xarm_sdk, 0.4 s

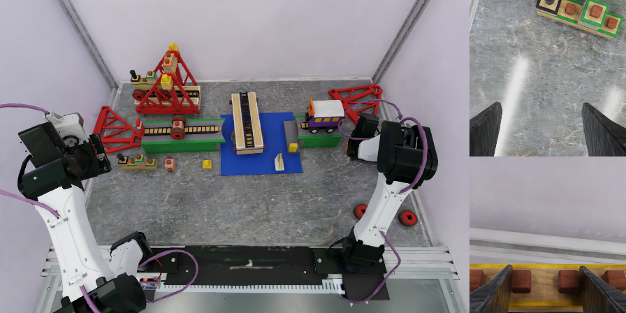R 369 -543 34, 9 -98 -19, -100 -9 0, 45. L 217 407 230, 67 21 -71, 30 -95 -1, 54. Camera -110 4 850, 49 3 -87, 1 -100 -3
right.set_servo_cartesian([369.2, -542.6, 34.1, 179.9, -79.0, -84.6])
right.set_gripper_position(445)
left.set_servo_cartesian([216.6, 407.1, 230.5, -179.5, -44.9, 17.0])
left.set_gripper_position(537)

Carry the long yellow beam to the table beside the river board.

right.set_servo_cartesian([320.3, -516.6, 84.4, 182.1, -80.0, -80.6])
right.set_gripper_position(309)
left.set_servo_cartesian([216.7, 407.1, 230.7, -179.4, -45.1, 16.9])
left.set_gripper_position(545)
